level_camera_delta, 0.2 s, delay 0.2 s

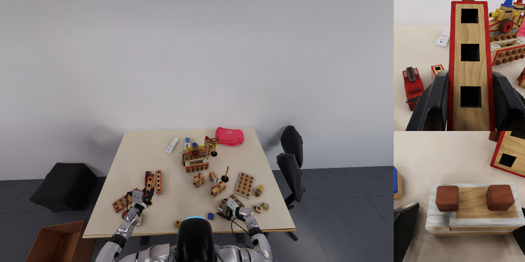R 153 995 324, -78 49 40, 47 3 88, 80. L -249 821 362, 28 15 95, 96 -10 -26, 31. Camera 1004, 0 72 70, 100 -1 0

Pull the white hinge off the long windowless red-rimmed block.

R529480490502501499502 L498557494470472493469
